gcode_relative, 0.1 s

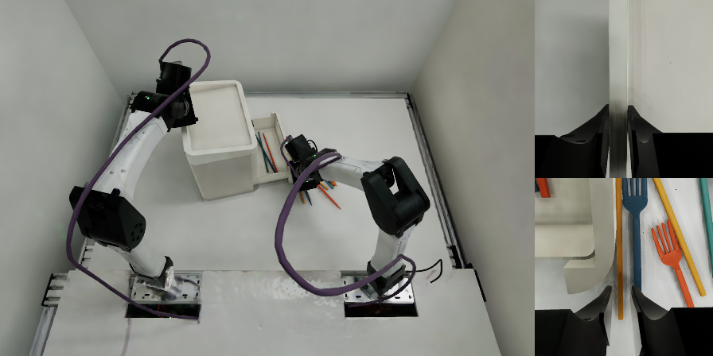R 319 -100 29, 38 9 -92, 25 -97 1, 16. L 415 254 262, 69 18 -70, 25 -97 0, 15. Camera -175 12 950, 50 0 -87, 1 -100 0

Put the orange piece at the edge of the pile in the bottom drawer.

T1 G91 G1 X0.1 Y0.0 Z-1.8 A0.0 B0.0 C0.0 S16.3
T2 G91 G1 X0.0 Y0.0 Z0.0 A0.0 B0.0 C0.0 S0.0
